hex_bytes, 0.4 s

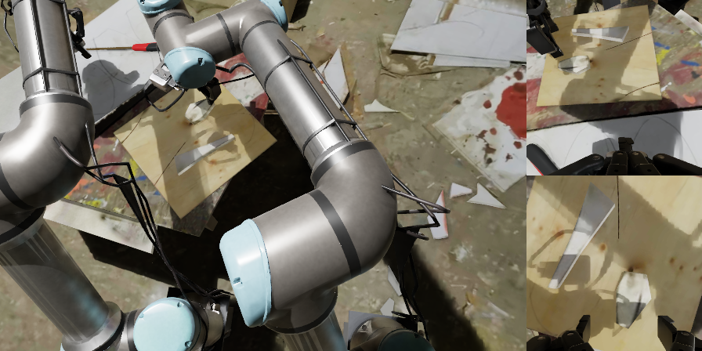R -211 787 495, 0 100 -1, -84 1 55, 72. L -475 710 571, 36 90 -23, -76 15 -63, 0. Camera 1333, -6 94 33, 100 7 0

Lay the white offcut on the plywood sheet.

79B77E7058008008002F9800800800800800800FFF
